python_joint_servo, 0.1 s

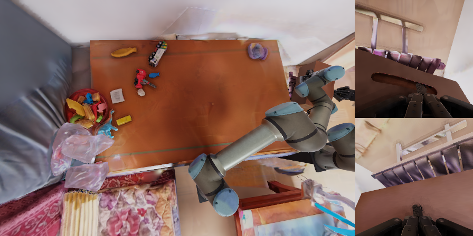R joints 19 -61 129 -139 -49 -118, 416 -641 -33, 54 45 -71, -65 76 -1, 0. L joints 25 -19 42 -143 -94 32, 521 -455 -17, 16 -48 -86, 97 -6 22, 0. Camera 323 596 849, 11 -12 -99, -19 -98 10
right.servo_j([0.332, -1.067, 2.256, -2.429, -0.850, -2.058])
right.gripper.move(0.000)
left.servo_j([0.439, -0.325, 0.725, -2.501, -1.636, 0.551])
left.gripper.move(0.000)

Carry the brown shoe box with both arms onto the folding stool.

right.servo_j([0.332, -1.034, 2.255, -2.452, -0.844, -2.062])
left.servo_j([0.428, -0.304, 0.709, -2.506, -1.640, 0.556])
